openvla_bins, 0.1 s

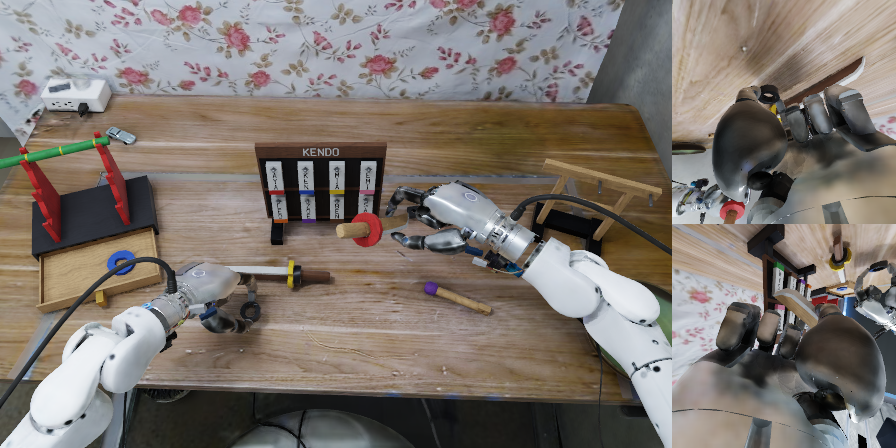R 94 2 844, -89 23 39, 21 97 -10, 24, tips 31 -142 244, 31 -176 244, 29 -143 144, 51 -138 138, 63 -148 117. L -155 155 903, 28 55 79, 2 -83 56, 32, tips -45 149 230, -44 193 230, -14 157 133, 6 160 130, 24 168 117. Camera 877, 0 -57 -82

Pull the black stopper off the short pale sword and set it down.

128 128 128 128 128 128 14 128 128 128 128 128 128 128 128 128 128 128 128 128 128 128 128 130 131 128 128 128 45 128 128 128 128 128 128 128 128 128 128 128 128 128 128 128
